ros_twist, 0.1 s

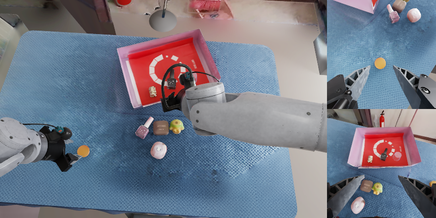R 437 -60 152, 50 17 -85, 32 -95 0, 82. L 276 255 74, 22 -28 -93, -76 -65 2, 56. Camera 103 -28 841, 39 3 -92, 6 -100 0

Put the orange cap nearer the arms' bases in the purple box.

right_twist: {linear: {x: 0.000, y: 0.000, z: 0.000}, angular: {x: 0.00, y: 0.00, z: 0.00}}
right_gripper: {position: 0.082}
left_twist: {linear: {x: 0.013, y: -0.006, z: 0.012}, angular: {x: -0.03, y: -0.08, z: -0.02}}
left_gripper: {position: 0.056}
